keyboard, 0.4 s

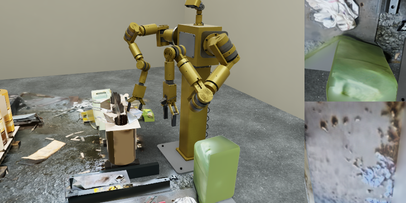R -149 799 1935, -28 94 -19, 78 34 52, 91. L 93 603 1313, 2 100 0, -35 1 94, 91. Camera 1161, 0 34 94, 100 0 0

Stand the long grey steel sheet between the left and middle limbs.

R> d1 r1 w1 x27
